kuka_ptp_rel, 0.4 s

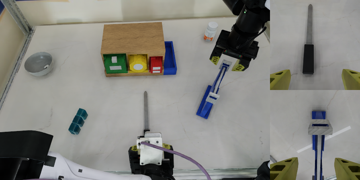R joints 11 103 98 -84 -1 41, 326 -240 172, 0 2 -100, -50 -87 -2, 44. L joints -94 106 58 -42 -55 -94, 115 -8 62, 82 -6 -57, -2 -100 8, 63. Camera -41 14 619, 54 4 -84, -1 -100 -5

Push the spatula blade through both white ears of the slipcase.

R: GRIP(44.4)
L: PTP_REL {A1 0.36, A2 0.35, A3 -0.23, A4 0.46, A5 -0.09, A6 0.32}
L: GRIP(64.4)
